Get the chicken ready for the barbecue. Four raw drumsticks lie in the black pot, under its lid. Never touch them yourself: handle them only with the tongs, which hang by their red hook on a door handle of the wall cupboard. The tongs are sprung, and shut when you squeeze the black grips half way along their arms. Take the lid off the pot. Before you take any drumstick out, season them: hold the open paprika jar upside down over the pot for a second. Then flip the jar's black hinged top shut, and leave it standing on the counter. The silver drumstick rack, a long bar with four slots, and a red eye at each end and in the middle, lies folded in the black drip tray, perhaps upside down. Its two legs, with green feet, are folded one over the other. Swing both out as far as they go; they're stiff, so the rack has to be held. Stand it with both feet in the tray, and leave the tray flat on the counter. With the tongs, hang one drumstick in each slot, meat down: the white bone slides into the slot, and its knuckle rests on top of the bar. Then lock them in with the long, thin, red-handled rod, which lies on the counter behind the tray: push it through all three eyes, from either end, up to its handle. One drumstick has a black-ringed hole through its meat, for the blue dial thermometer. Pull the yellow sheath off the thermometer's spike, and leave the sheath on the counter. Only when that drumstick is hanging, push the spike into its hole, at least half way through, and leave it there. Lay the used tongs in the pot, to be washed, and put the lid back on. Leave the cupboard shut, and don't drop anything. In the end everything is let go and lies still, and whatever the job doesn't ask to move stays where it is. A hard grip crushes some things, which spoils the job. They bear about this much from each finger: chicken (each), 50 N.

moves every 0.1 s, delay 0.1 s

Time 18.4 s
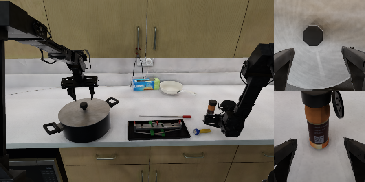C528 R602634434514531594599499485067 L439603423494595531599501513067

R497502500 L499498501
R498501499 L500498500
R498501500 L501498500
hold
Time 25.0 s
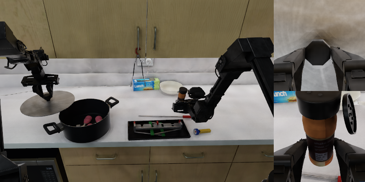C528 R558619447488521597599502512037 L391605433495595531599501514034

R458481501505493502490 L462494511
R467483502505494501490 L470494507
R467481503505494502490 L472498505
R466481503505494502490 L473501508
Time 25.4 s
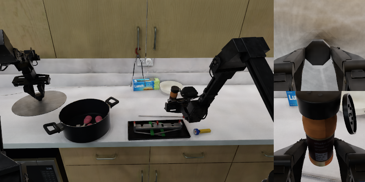C528 R548617446481519596598503518037 L381606435495595531599501514034

R459480502505493502490 L470504509
R466482501505494502490 L477500506
R467481501505494502490 L478505505
R465480501505494502490 L479511506
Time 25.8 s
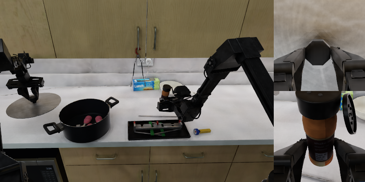C528 R536614445474515595597503526037 L372610436495595531599501514034

R459479500505493502490 L477518506
R467482500504495502490 L483510504
R467481500504494502490 L483513504
R465480501505494502490 L484518505
